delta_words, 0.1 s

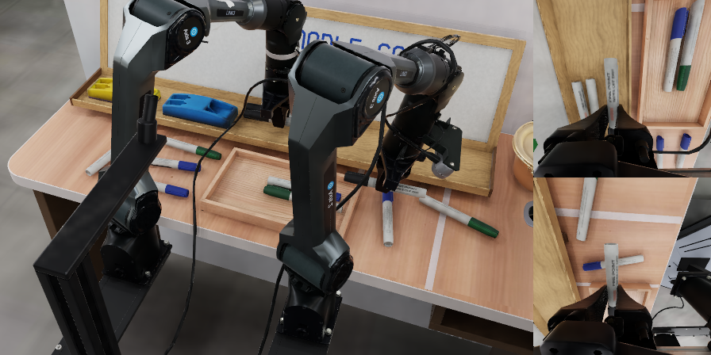R 199 679 719, -17 98 3, -30 -2 -95, 16. L 27 686 905, 1 100 2, -34 2 -94, 15. Camera 765, 0 68 73, 100 0 0

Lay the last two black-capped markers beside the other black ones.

R left 13 up 8 away 17 tipaway 1 cw 1 close 16 L left 8 up 6 away 14 tipaway 0 close 15
